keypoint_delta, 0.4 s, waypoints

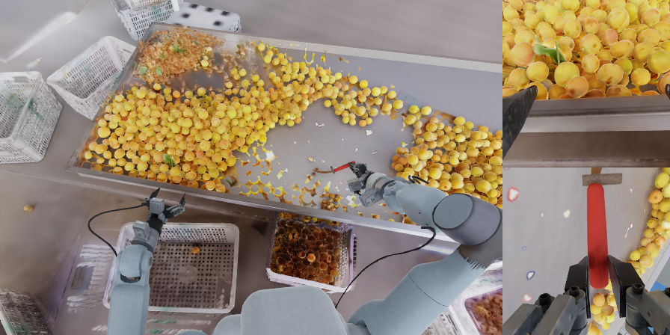R 394 1009 586, -22 61 76, -49 -75 45, 17. L -310 970 459, 19 29 94, 98 2 -20, 101. Camera 1492, -1 87 50, 100 1 0

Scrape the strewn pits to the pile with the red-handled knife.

R482505564478486506493511489
